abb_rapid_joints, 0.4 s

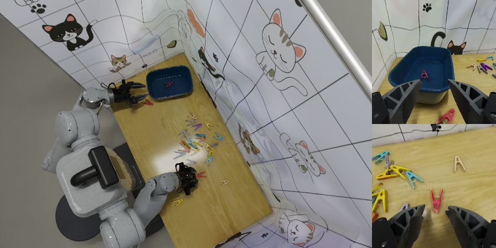R joints -114 -76 64 -140 59 48 -81, 304 -152 57, 60 -15 -79, -26 -97 -1, 38. L joints 134 -99 -135 -130 -11 14 -51, 273 338 106, 92 -15 -35, -15 -99 3, 43. Camera 262 -144 1298, 10 19 -98, 89 -45 0
T_ROB_R: MoveAbsJ [-113.7,-75.7,64.4,-140.2,59.1,47.7,-80.6], vmax, fine, tool0;
T_ROB_R: g_MoveTo 38.2;
T_ROB_L: MoveAbsJ [134.5,-98.9,-135.3,-129.5,-11.0,13.9,-50.9], vmax, fine, tool0;
T_ROB_L: g_MoveTo 42.5;

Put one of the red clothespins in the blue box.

T_ROB_R: MoveAbsJ [-111.2,-73.3,65.5,-132.9,57.6,43.7,-74.1], vmax, fine, tool0;
T_ROB_R: g_MoveTo 38.7;
T_ROB_L: g_MoveTo 42.8;
